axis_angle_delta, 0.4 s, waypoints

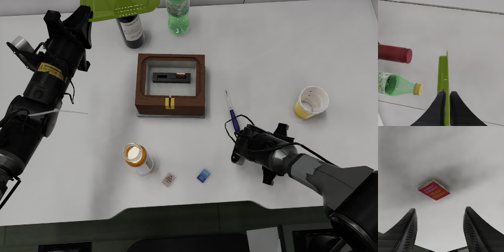R 224 -235 46, -2 -51 -86, 93 -33 18, 43. L 466 187 325, 95 -30 -13, 16 7 98, 3. Camera 97 7 862, 26 -1 -97, -4 -100 0

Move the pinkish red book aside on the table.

right position: -0.3 0.1 -0.5; rotation: -0.47 0.18 0.87 34.7; gripper: 4.2
left position: 0.0 0.0 0.1; rotation: -0.29 0.62 -0.73 0.8; gripper: 0.0
